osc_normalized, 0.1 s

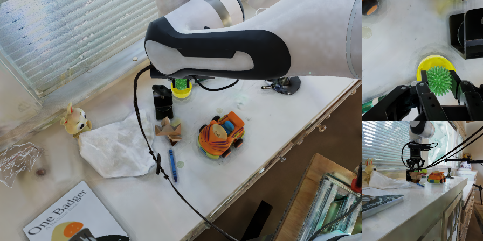R 561 -151 54, -3 0 -100, 84 54 -2, 33. Camera 323 208 666, 25 -38 -89, -84 -55 0

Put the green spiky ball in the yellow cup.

[0.000, 0.000, 0.000, 0.000, 0.000, 0.000, 1.00]
